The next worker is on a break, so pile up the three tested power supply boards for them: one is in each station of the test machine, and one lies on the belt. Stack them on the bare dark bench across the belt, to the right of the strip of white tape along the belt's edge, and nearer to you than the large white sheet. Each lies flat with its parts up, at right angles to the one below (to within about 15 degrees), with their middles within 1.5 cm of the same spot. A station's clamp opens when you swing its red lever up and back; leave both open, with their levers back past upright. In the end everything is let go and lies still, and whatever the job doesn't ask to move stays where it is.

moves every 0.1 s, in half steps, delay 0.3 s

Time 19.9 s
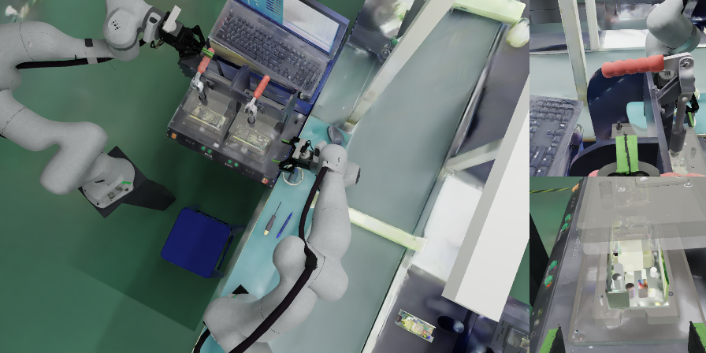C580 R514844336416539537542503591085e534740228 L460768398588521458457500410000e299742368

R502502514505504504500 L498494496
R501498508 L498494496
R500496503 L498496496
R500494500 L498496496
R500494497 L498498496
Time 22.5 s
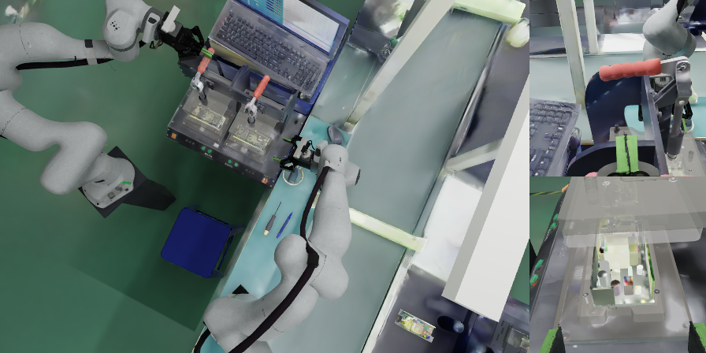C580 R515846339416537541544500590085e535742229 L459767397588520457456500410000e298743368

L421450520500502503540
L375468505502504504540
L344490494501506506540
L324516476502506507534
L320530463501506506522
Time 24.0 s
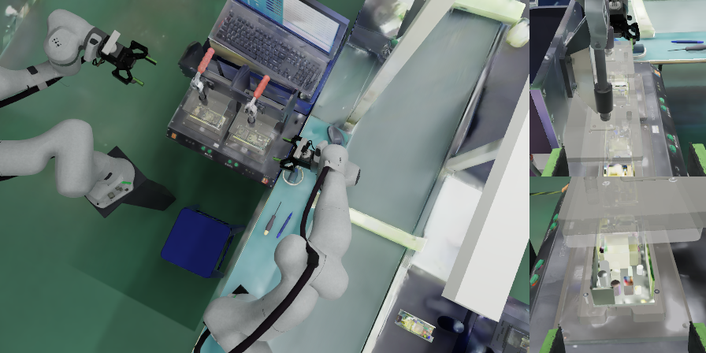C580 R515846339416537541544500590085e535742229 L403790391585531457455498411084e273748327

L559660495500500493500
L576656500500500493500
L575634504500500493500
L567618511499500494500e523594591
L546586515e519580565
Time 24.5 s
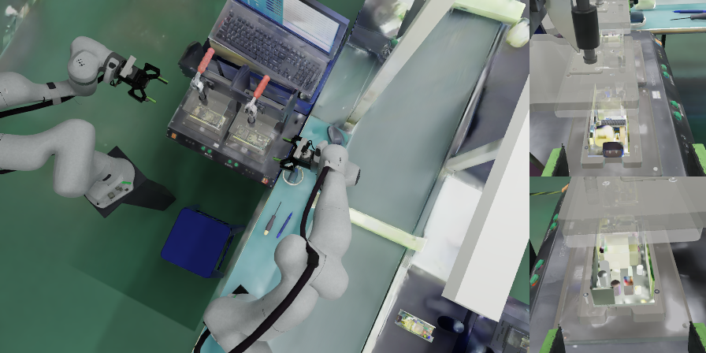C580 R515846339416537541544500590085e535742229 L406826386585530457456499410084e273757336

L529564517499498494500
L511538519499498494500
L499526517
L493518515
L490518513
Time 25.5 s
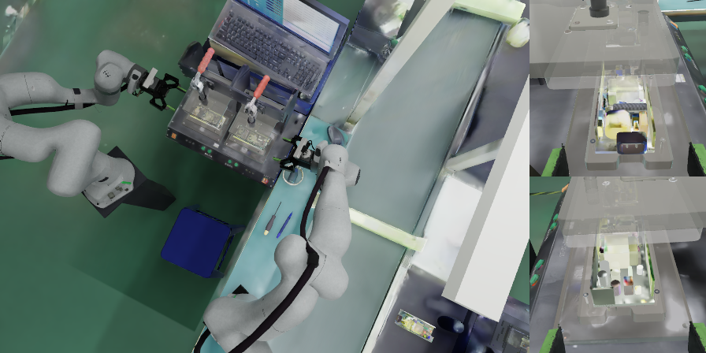C580 R515846339416537541544500590085e535742229 L418844386586528458456500410084e277770351

hold
hold
hold
hold
hold
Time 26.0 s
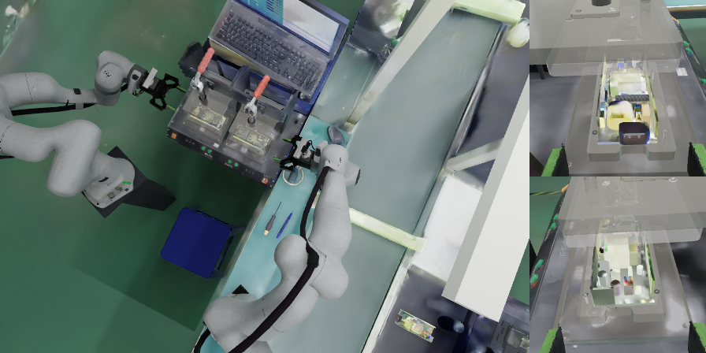C580 R515846339416537541544500590085e535742229 L417846387586528458456500410084e277771351

hold
R496502505 L505500496
R491504508 L510504493
R477508517 L527512485
R464514528 L544520478
R449520534 L559526472
R441522538 L569530469
R438522538 L569528469
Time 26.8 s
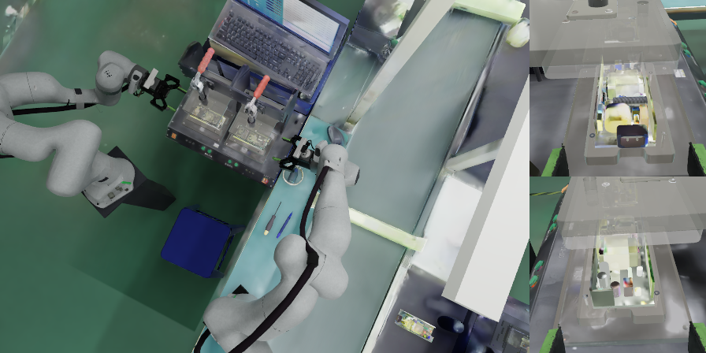C580 R514846340416537541544500590085e535742229 L418847386586527457455500411084e278772353

R441522538 L563524470
R446520534503500502500 L551520476e526510535
R450518530 L540516480e523504530
R458516526 L528510486
R463514522 L519506492
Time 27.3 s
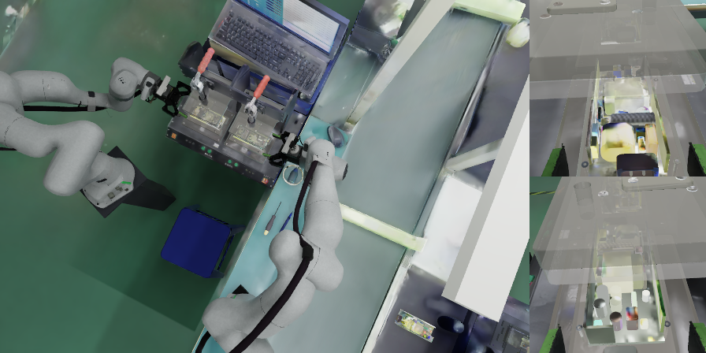C580 R504849344417538540544501590085e532744233 L429852381586527456454500411084e282777360

R474510518 L511500496
R481506515 L504498498500494500500
R489502514 L503498500498494499500
R493500512 L502496501498494499500e502482504
R496500512 L502496501498494499500e502482504
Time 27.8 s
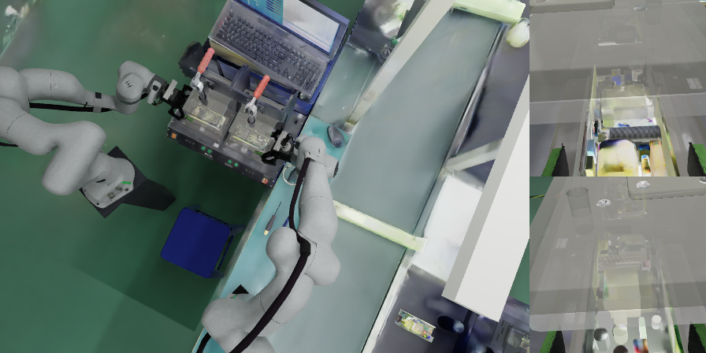C580 R496852347416537540544502590085e530746236 L434854379585528456454500411084e286779364

R496502512 L502496501497494500500
R496502509
R496502509 L498500496
R496502509 L495502494
R497502508 L492502494
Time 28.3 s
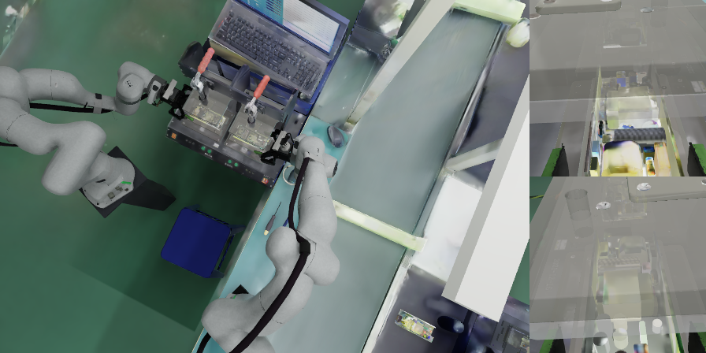C580 R495853347416537540544502590085e530747236 L435854379587526457455500410084e286779365

R499500504 L491504496
L491504498
L494502498
hold
hold
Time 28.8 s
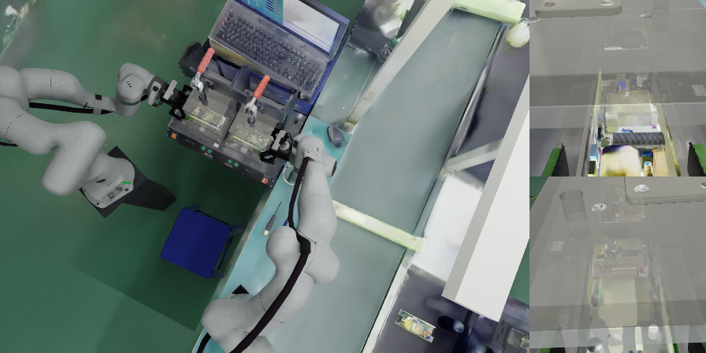C580 R495853348416536541544500590085e530748236 L435854379587526458457500410084e286778365

L503498502
L505496504
L505496504
L505496504
L505496504
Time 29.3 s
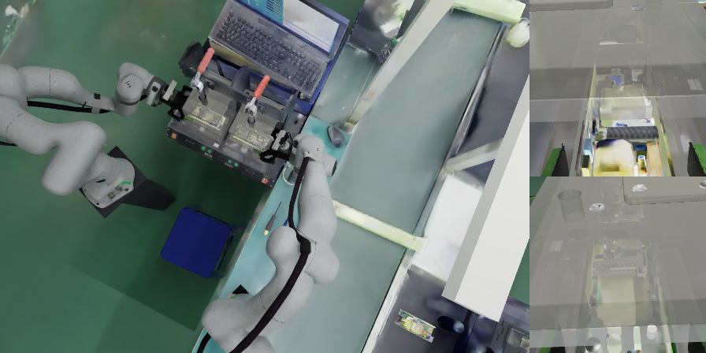C580 R495853349416536541544500590085e530748236 L434854378586528457456499410084e286775365

L505498504
L503498502
L503498502
L503498502
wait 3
R500498497499500502460
R500498497499500502460
R500498497499500502460
R500498497499500502460
R500498497499500502460
R500498497499500502460
R500498497499500502460
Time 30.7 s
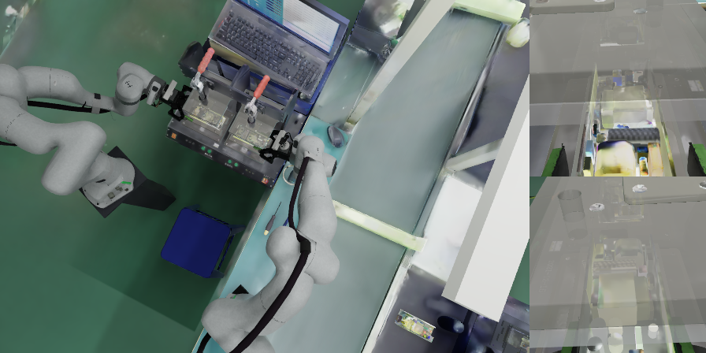C580 R495853349416536541544500590061e530748236 L434854378586528457456500410084e287775365

hold
hold
hold
hold
R501494496
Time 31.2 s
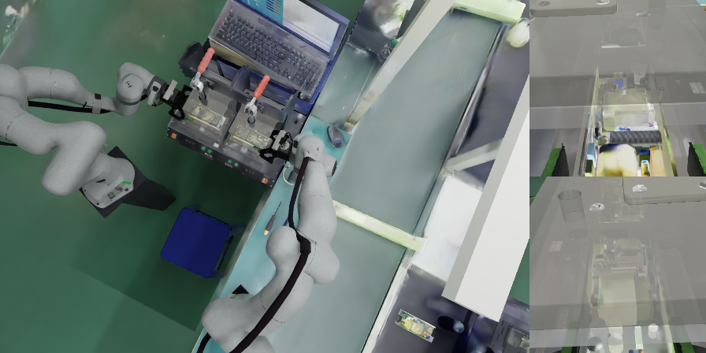C580 R495853349416536541544500590061e530748236 L435854378586527457456500410084e287776365

R503488492
R507474480
R512460469
R527452435
R538448408
R552450383
R554454370
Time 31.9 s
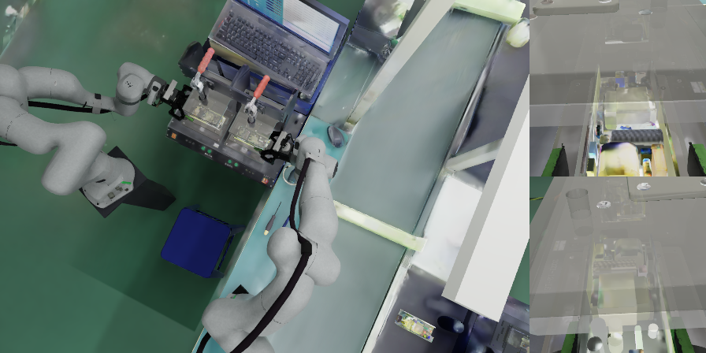C580 R496852347416536541544501590061e531746234 L435854379586527458456500410084e287776365

R564454367505500496490
R571456371504502495490
R596452382504506495490
R617448390504510495490
R635446399504514495490
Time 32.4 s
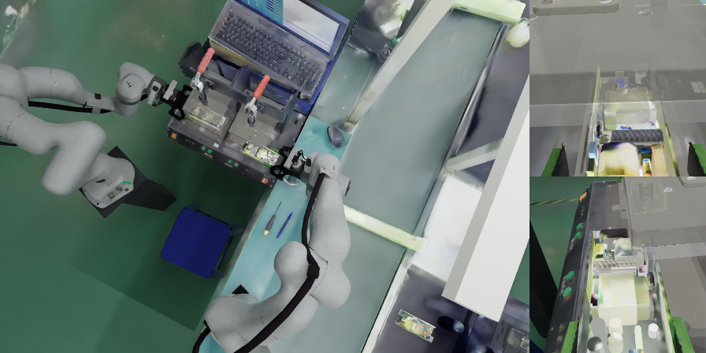C580 R507846328416535542546503589061e535735223 L435854379586527458456500410084e287776365

R645446407505516494490
R648446409503516492490
R646448411502516494490
R644450411502514494490
R642452410500514493490
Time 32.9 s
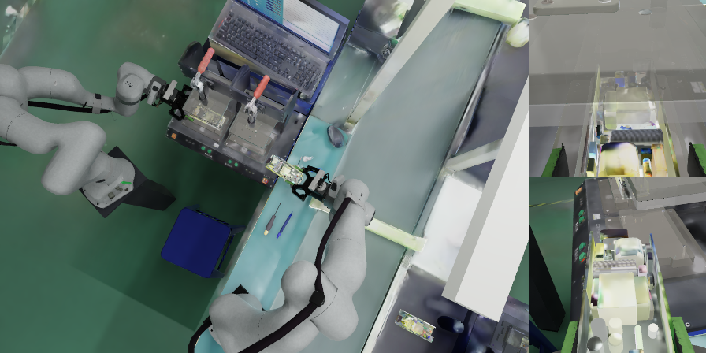C580 R528839311421534551555503584061e538726211 L435854379586527458456500410084e287776365

R643456405499514494490
R644458404499516494490
R642464397498520496490
R640470390497522498490
R633478383497524498490
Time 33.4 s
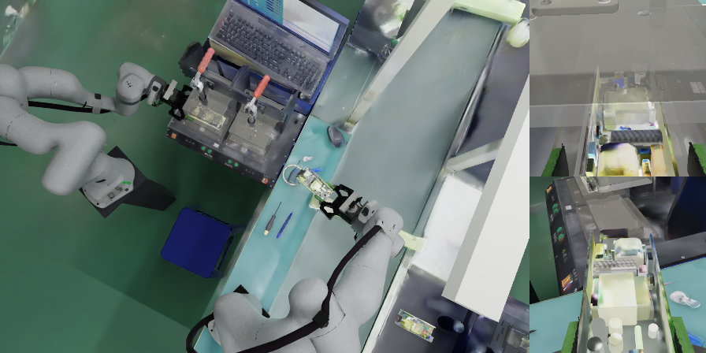C580 R560830293432534565569501572061e540721198 L435854379586527457456500410084e287776365

R628480376497526498490
R621486371497528498490
R617488368497532498490
R613490365498534499490
R612490367498536499490
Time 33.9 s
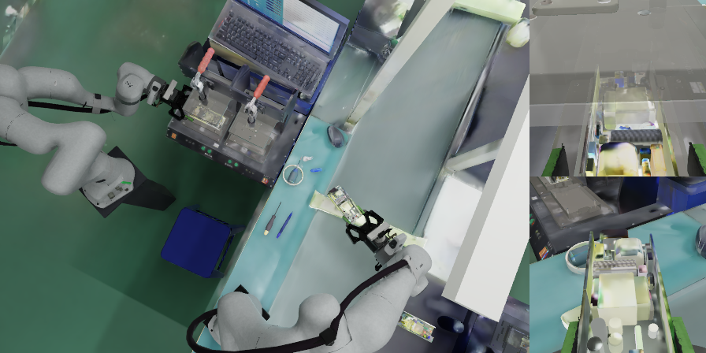C580 R583827273444534576581500559061e542720188 L435854379586527457456500410084e286776365

R612490367501536498490
R614492368501536498490
R615492369502538497490
R618496369502538497490
R616502365501538498490
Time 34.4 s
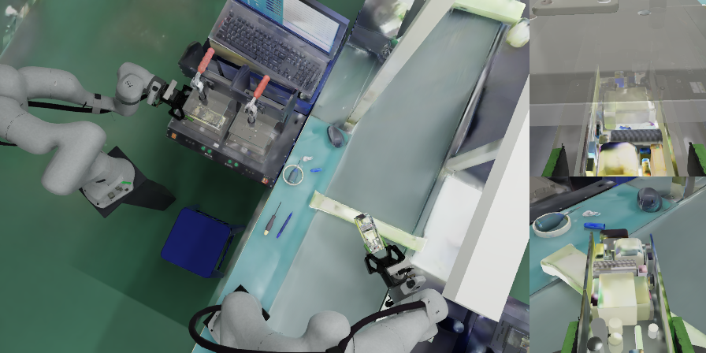C580 R606829243467536587594501535061e543720176 L435854379586527457456499410084e286776365

R616508362501538498490
R612512357502538501490
R607514353502540501490
R597518347502540501490
R590518342500540500490
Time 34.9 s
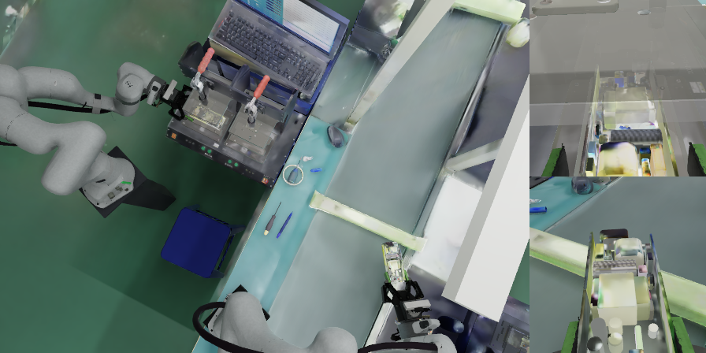C580 R625828216492536593600500509061e544721166 L435854379586527457456499410084e286776365

R578520338500542500490
R572520334498542499490
R565524333498542499490
R559526334497542500490
R552548366497534500490
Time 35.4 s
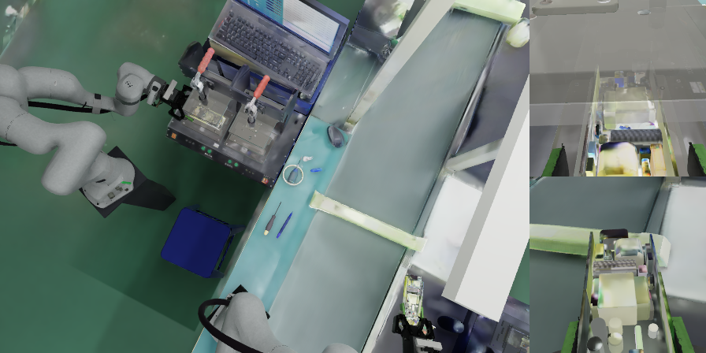C580 R638831188515535592599501484061e545725157 L435854379586527457456499410084e286776365

R545568396497526500490
R537586445497514500490
R533596477
R528586496
R527572501495496494490
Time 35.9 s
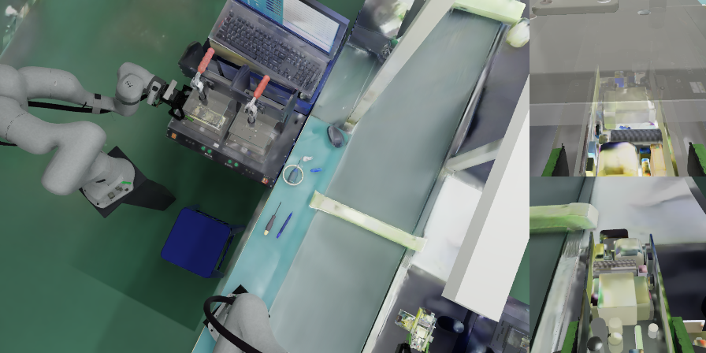C580 R645837158540535585590502457061e545730147 L435854379586527457456499410084e286776365

R527550501495496494490
R526536499495496494490
R526522499495496494490
R523516500495498494490
R522510501495498494490
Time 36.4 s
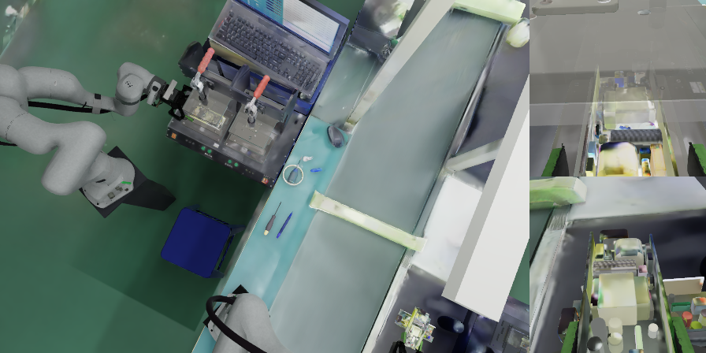C580 R645850156541535584589504455061e550738145 L435854379586527457456499410084e286776365

R522508501495498494490
R519508502495496494490
R519508502495496494490
R519508502495496494490
R516510502495498496490
R512508501
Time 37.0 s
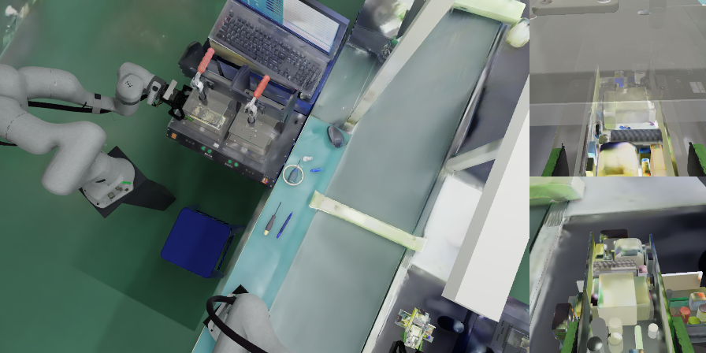C580 R646852156541535584589504455061e550740144 L435854379586527457456499410084e286776365

R506506502
hold
hold
hold
hold
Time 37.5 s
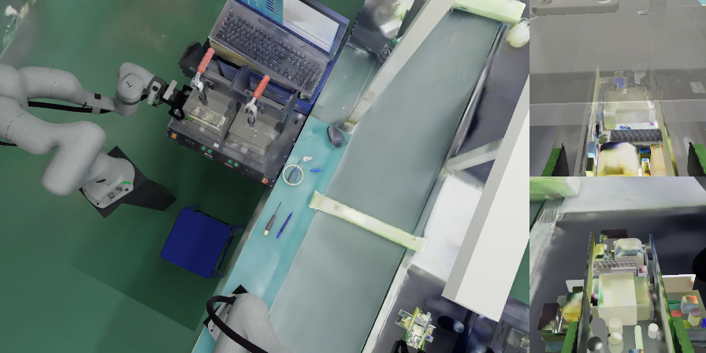C580 R649853156541535584590501456061e551742144 L435854379586527457456499410084e286776365

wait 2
R497498498500500500527 L500500500502500501460
R497498498500500500527 L500500500502500501460
R497498498500500500527 L500500500500500500460
R496498499500500500519 L500500500500500500460
R496500499500500500506 L500500500500500500460
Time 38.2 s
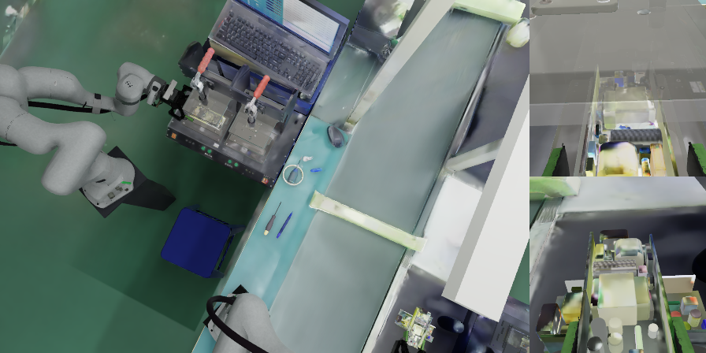C580 R649853156541536584590500456065e552742144 L435854379586527457456500410076e286776365

R496500499 L500500500500500500460
R496500502 L500500500500500500460
R496500502
R496498502
R496498502
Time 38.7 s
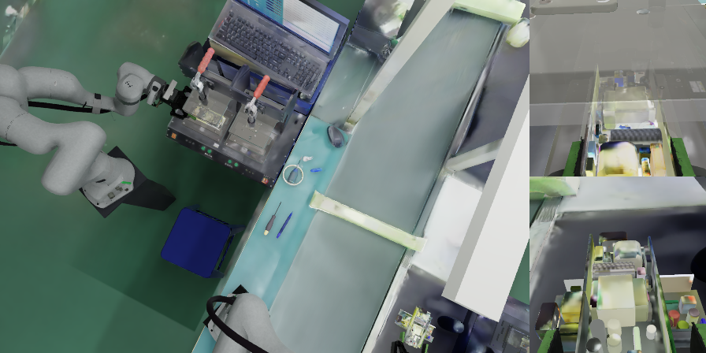C580 R649853156541536584590500456087e551742144 L435854379586527457456500410061e286776365

R496498502
R498498503
R494488498 L498496499
R492476491 L497492498
R482444474 L492480494
R475416461 L488468493
R453398492490494503500 L466462479500504500490
R434390530482488507500 L444458467500508500490
R415408591473480509500 L423460456502512501490
R405428634466476512500 L409464448503514502490
R402448657457476513500 L404468444503516502490
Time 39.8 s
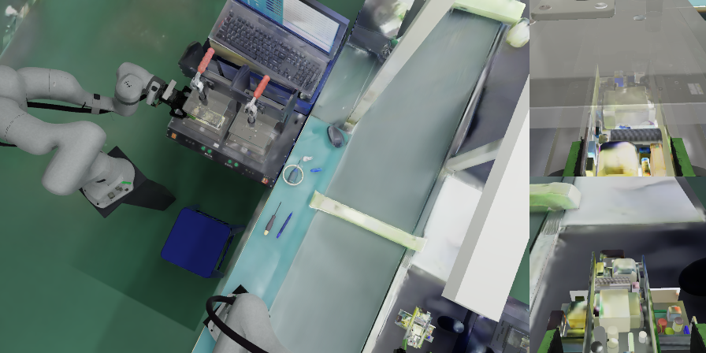C580 R647842152542535584590497456087e547735146 L433853378586526457456499410061e285775363

R400458663456476512500 L405470443504518501490
R400460657456476512500 L414452444506520502490
R400458650456476512500 L425434450506520502490
R404454645456476509500 L446404459508520503490
R409452642455478506500 L462384464508518506490
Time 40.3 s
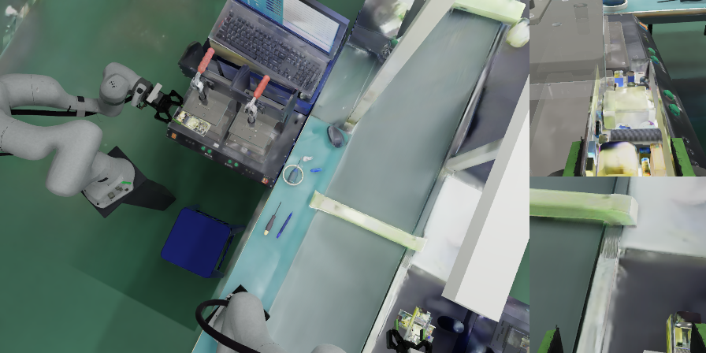C580 R633828177529551581595493471087e534714161 L419849370583526450449498414061e278767352

R415450641455478506500 L476372469505516506490
R417450641454478505500 L483366469502514507490
R421448639455478503500 L492366468501514506490
R427448638456478502500 L500366467499514504490
R427448635457478500500 L531392463496514502490
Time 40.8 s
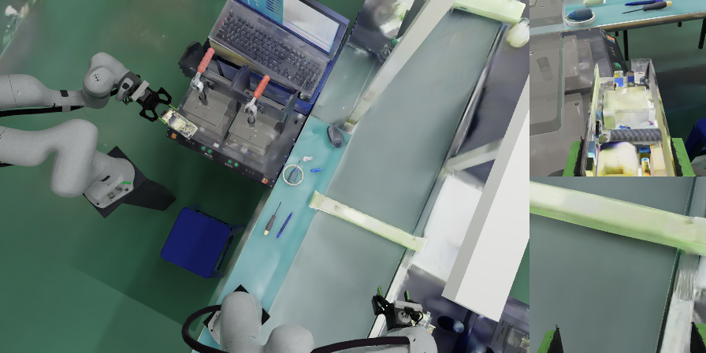C580 R618821205515568571599492487087e517701174 L410835366577529444440502420061e275757342

R428448634458478498500 L556418460493514500490e515486529
R426450632462480496500 L564448463492510497490e518500549
R423450633464480495500 L562462469489508494490
R417454628466480494500 L548468484490504493490
R411456626469480494500 L535468494492500491490
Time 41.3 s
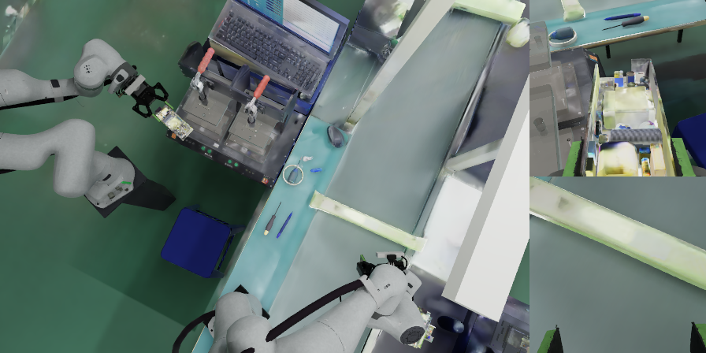C580 R598812237499585553600497507087e499696180 L412815361569535437432501426061e275748336

R405456624475480493500 L524468501492498491490
R398456621476480495500 L519468505492496491490
R391458616481480495500 L518468506492496491490
R388458613484482495500 L518468506492496491490
R382462608486482495500 L516470505493496492490
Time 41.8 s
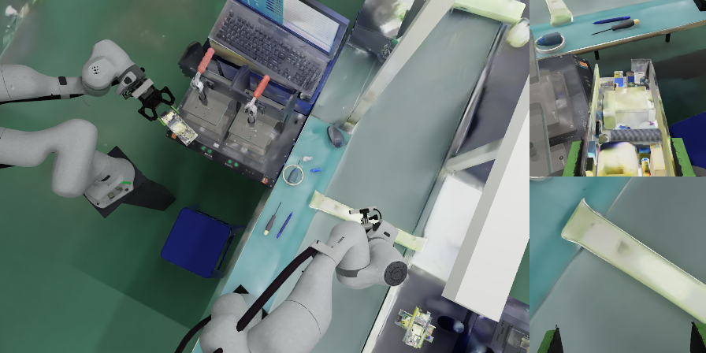C580 R577807262492593537597500522087e490695183 L416815357566536434429500430061e277748341

R377464605489482494500 L514476505495498494490
R370468597494482495500 L509484504498500493490
R367470595496484495500 L505490504
R364472589499484494500 L503496502
R358474590501486496500
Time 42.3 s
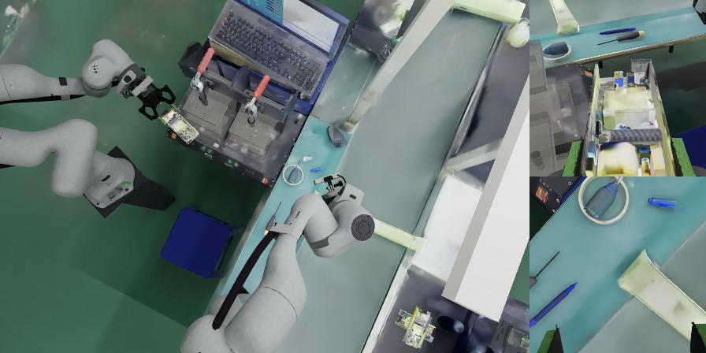C580 R551803283486595529594503535087e484695184 L418811357568532434431499428061e277748341

R354474592504486495500
R351474595505488496500 L497504498
R352472601508488496500 L497504498
R351472605510488497500 L497504498
R349472611508488499500 L497504498
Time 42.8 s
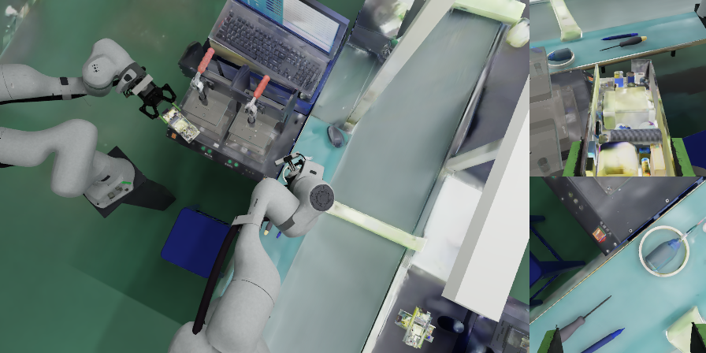C580 R522802297483595524588504547087e479695184 L419810358569530434431501428061e277750342

R347474617510488500500 L497502498
R348478623509488502500
R348484626509486502500
R349486629508486503500
R345484633508484503500
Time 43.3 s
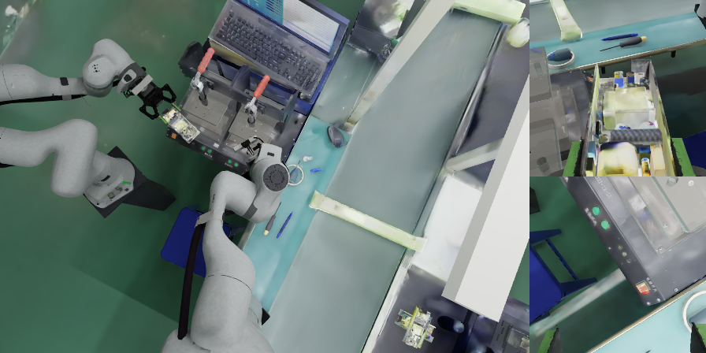C580 R494800308481595525584502555087e476695185 L419810358569530434431501428061e277750342

R341484635509486504500
R337480637510486507500
R338480636510486507500
R338478636510486507500
R358478626508488509500
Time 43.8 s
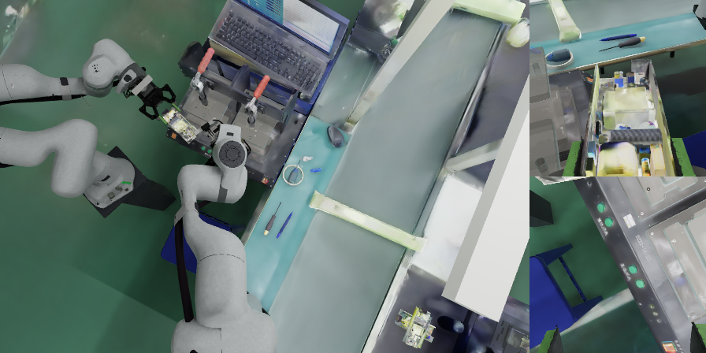C580 R462800324480595524577501564087e483697197 L419810358569530434430500428061e277750342

R378480616508492509500
R419482596507496508500
R448480581506500505500
R476478565
R493476552504504501500
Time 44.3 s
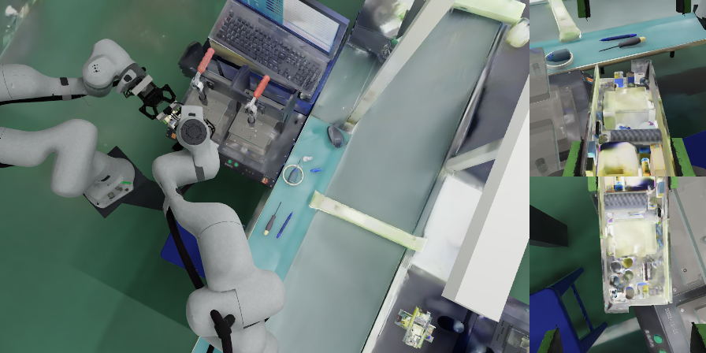C580 R433800338474594524569501572087e488704214 L419810358569530434430500428061e277750342

R502476544506504499500
R504476541506504499500
R504476541506506499500
R502478540506506499500
R500480536504504501500
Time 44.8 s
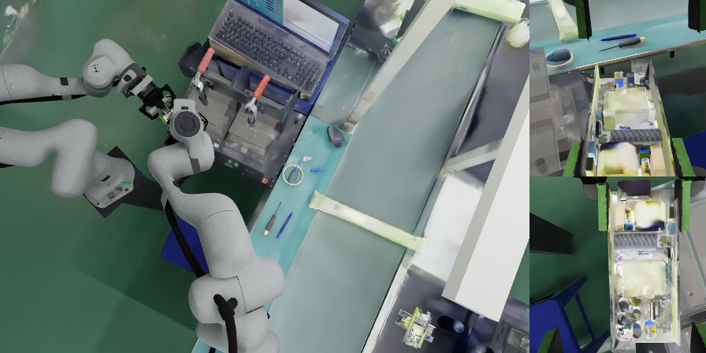C580 R428800342472593523568502573087e488708220 L419810358569530434430500428061e277750342

R499484527
R499490517
R498494509
R497496500
R496498495
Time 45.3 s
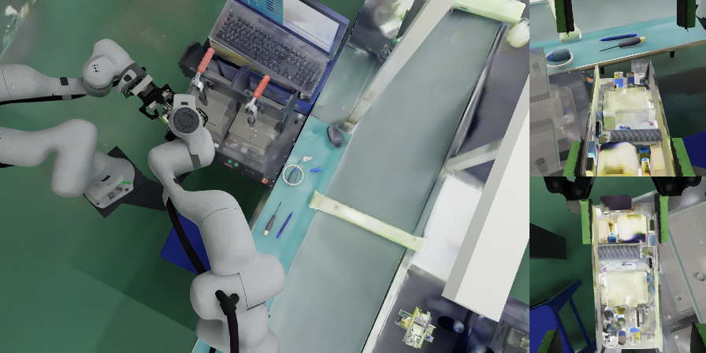C580 R429798346474593525569500572087e488709222 L419810358569530434430500428061e277750342

R498498493
R499498494
R501500496
R504500495
R504500495
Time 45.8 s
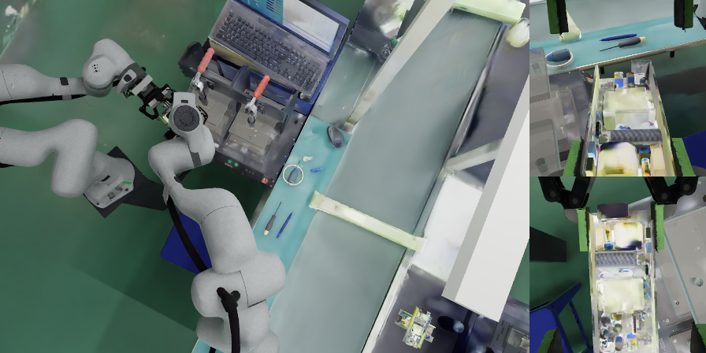C580 R429797348473593526569500572087e489710223 L419810358569530434430501428061e277750342

R505500496
R505500496
R504500495
R505500496
R505500496
R505500496
R502500497
R502498497
R500498497
R501496498
hold
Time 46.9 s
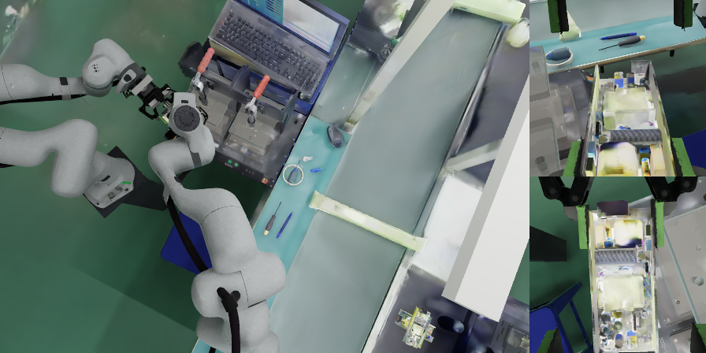C580 R429797347473593526569500572087e489710223 L418810358568530434430500428061e277749342

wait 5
R498510503
R495518504503500502500
R489538511505500506500
R483558519510500510500
R478570526510500510500
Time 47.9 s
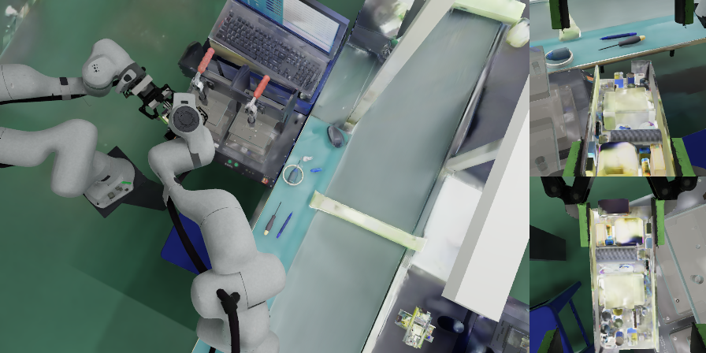C580 R429797347473593526569500572087e489709223 L418810358568530434430500428061e277749342

R476578532508500509500
R477572533505500506500
R475564536
R476548532
R477534530
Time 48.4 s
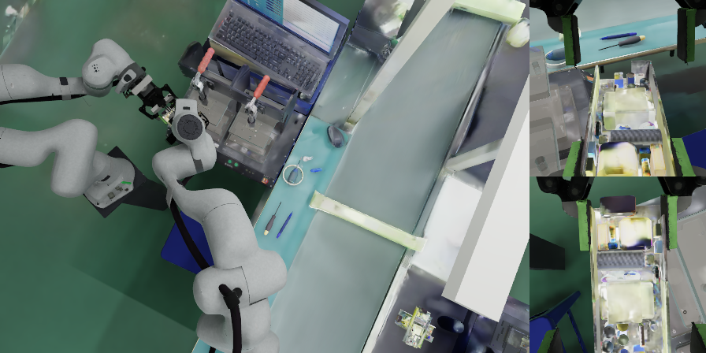C580 R427806347470591529569500572087e490711225 L418810358568530434430500428061e277749342

R481520531
R484512531
R485510529
R487510527
R487512527
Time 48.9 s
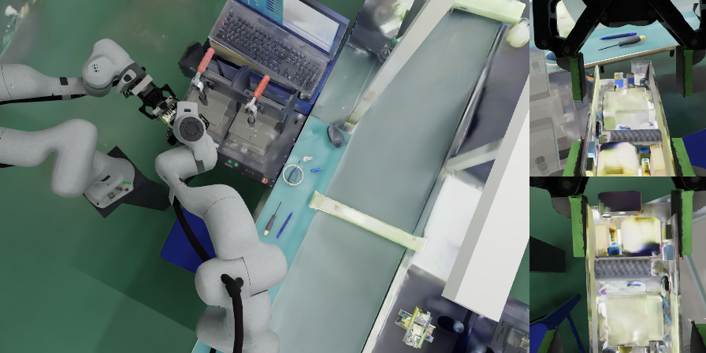C580 R426812348470591529569500572087e490714228 L418810358568530434430500428061e277749342

R487512523
R489510517
R494506511
R499500504
R503496500
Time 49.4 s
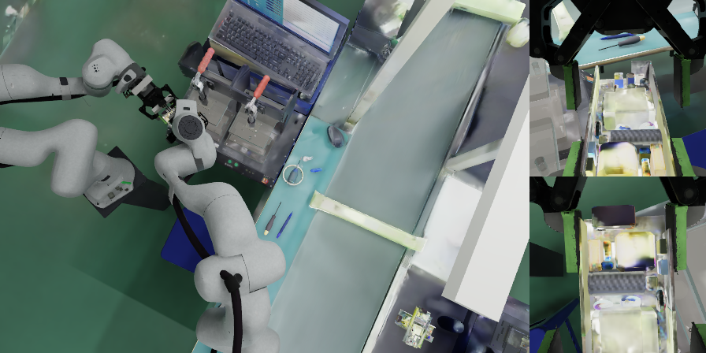C580 R424813351469590530569500572087e489715230 L418810358568530434430500428061e277749342

R504494495
R504496495
R502496494
R502496494
R502496494
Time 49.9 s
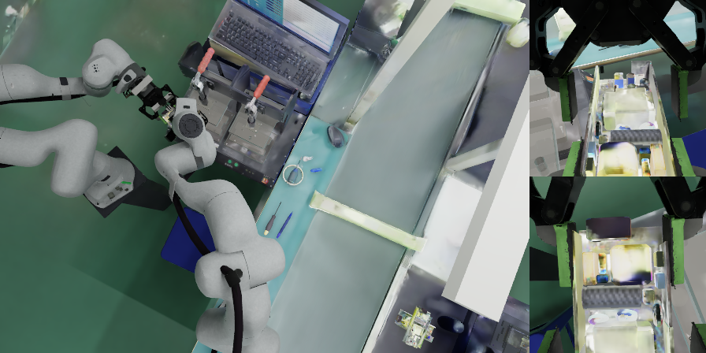C580 R423814353468590530570500572087e489717232 L418810358568530434430500428061e277749342

R503496492
R503496492
R503496492
R503498492
R503500492
R503502492
R502502494
R502502497
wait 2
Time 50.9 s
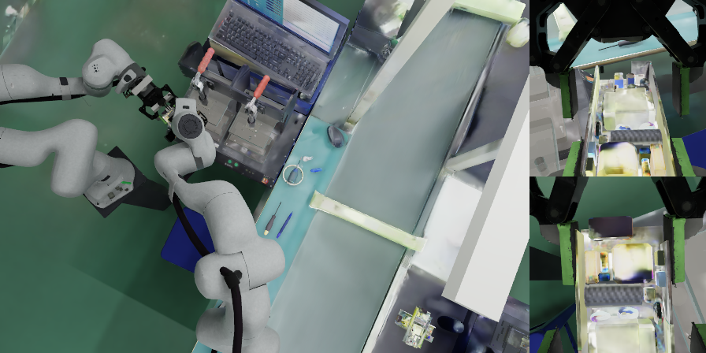C580 R423813352469590531569500572087e489717231 L418810358568530434430500428061e277749342

hold
hold
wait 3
R498500499500500500460
R498500499500500500460
R498500499500500500460
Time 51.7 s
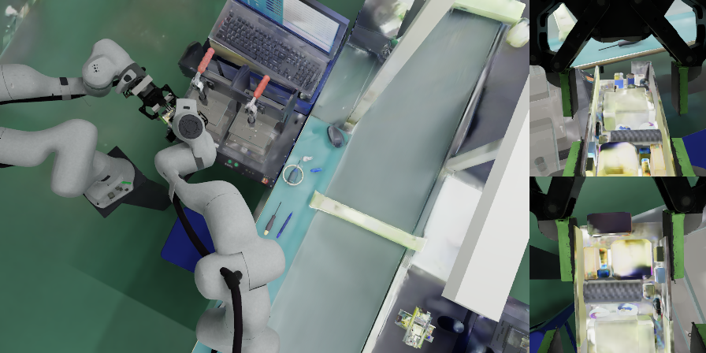C580 R424813352469590530570500572087e489716231 L418810358568530434430500428061e277749342

R498500499500500500460
R500498500500500500460
R500498500500500500460
R500498500500500500460
hold
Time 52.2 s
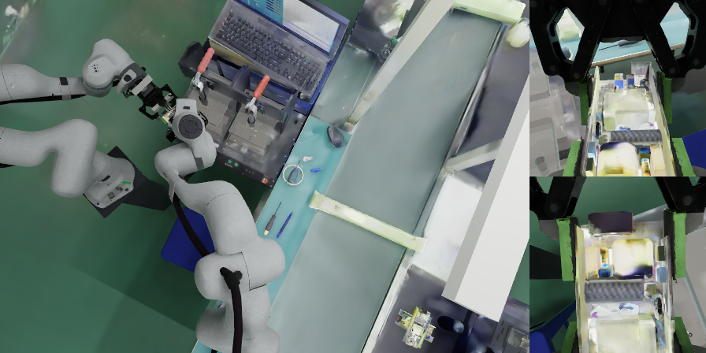C580 R424814352469590530570500572061e489716231 L418810358568530434430500428061e277749342

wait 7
L500500500500500500524
L500500500500500500524
L500500500500500500524
L500500500500500500519
R499496504 L500502500500500500506
